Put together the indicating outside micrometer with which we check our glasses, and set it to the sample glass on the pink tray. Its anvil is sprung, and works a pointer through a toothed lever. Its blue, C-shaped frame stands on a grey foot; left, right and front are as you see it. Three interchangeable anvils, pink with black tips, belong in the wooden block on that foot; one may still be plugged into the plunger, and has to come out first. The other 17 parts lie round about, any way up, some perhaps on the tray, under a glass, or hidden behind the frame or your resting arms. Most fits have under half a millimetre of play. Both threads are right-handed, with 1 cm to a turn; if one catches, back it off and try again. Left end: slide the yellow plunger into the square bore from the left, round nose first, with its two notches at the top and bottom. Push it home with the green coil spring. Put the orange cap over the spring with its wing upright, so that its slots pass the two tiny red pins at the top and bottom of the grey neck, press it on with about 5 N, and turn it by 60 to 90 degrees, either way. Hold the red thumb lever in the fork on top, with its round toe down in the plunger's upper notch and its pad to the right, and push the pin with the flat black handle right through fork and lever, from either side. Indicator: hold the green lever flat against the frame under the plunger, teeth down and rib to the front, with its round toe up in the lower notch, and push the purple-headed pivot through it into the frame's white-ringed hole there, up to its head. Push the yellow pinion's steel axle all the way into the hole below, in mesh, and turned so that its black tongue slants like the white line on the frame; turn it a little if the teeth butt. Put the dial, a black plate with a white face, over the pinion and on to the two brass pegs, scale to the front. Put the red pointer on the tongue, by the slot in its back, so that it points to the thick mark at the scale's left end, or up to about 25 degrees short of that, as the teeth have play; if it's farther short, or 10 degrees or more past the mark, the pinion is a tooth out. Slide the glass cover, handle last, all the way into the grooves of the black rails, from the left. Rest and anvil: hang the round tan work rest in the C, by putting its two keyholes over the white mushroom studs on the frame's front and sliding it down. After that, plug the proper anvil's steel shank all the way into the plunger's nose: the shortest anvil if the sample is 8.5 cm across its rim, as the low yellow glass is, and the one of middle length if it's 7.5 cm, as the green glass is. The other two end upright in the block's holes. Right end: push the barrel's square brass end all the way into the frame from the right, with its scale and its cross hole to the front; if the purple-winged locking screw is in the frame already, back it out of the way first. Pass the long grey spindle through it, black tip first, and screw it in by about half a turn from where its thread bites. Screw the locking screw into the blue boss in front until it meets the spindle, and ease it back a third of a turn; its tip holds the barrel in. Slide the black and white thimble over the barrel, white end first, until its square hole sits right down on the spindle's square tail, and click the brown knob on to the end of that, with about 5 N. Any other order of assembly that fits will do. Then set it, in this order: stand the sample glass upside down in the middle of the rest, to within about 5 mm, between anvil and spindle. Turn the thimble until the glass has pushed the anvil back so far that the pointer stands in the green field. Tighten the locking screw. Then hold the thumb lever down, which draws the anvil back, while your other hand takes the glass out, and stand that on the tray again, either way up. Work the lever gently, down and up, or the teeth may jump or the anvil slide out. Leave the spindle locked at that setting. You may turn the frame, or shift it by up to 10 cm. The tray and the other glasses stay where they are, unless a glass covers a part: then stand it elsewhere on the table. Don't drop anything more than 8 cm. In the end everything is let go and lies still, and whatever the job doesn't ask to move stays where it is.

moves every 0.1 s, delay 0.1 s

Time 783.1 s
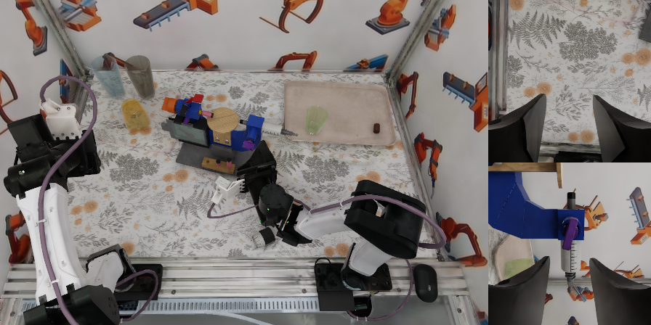C560 R518689370470500595500400500048 L411681354495571571600498509051

R508498483489506480513
R515500479489509476500
R525503479490511472500
R531504480491512468500
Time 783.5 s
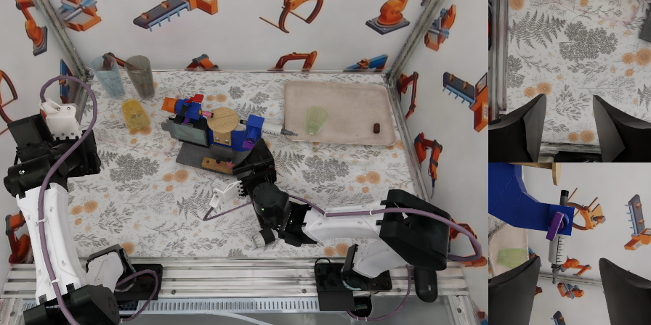C560 R518683365473510596486401506066 L411681354495571570600498509051

R532503483493513467500
R531502486495513467500
R525502490497512467500
R521501492499511468500
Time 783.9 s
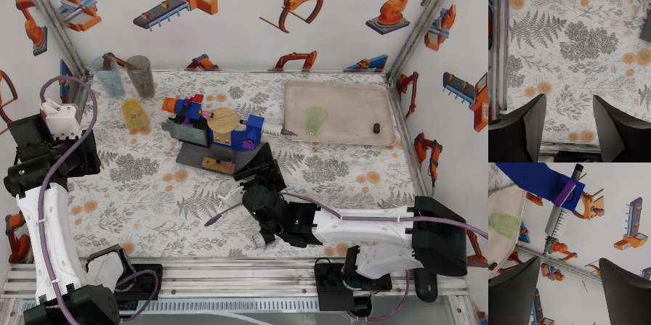C560 R523681360484522596461409514066 L411681354494571570600499509051

R514498495500510469500
R507497497501509469500
R499500501501509467500
R495503503501508466500
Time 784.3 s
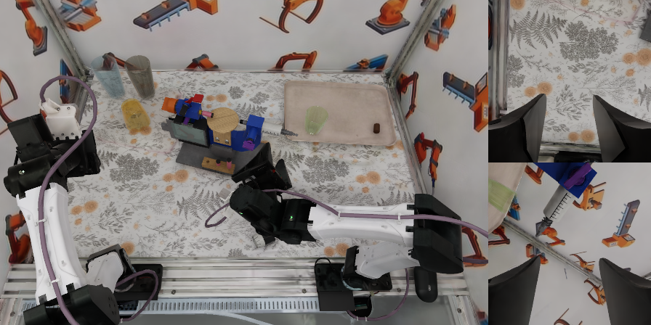C560 R525678359496525597442421518066 L411681354494571570600499509051

R491504505502508466500
R489505506502507466500
R487507507503507465500
R487508507503507465500
